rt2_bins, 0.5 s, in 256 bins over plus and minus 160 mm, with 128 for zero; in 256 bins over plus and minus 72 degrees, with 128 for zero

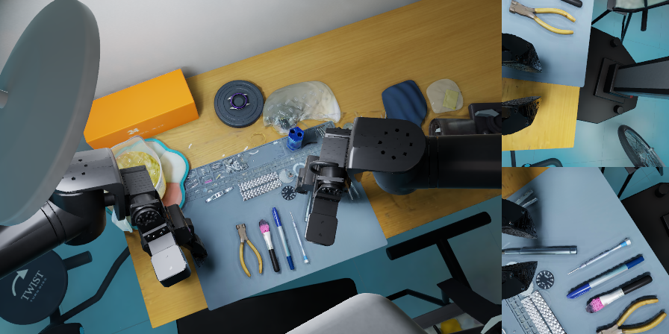R 363 -128 48, 0 0 -100, 39 92 0, 31. L 263 150 58, -43 -12 -89, -26 97 -1, 32. Camera 194 39 960, 26 -5 -96, -19 -98 0

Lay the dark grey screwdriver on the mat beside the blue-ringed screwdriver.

0 129 130 106 128 128 129 187 128 128 128 128 128 128 167
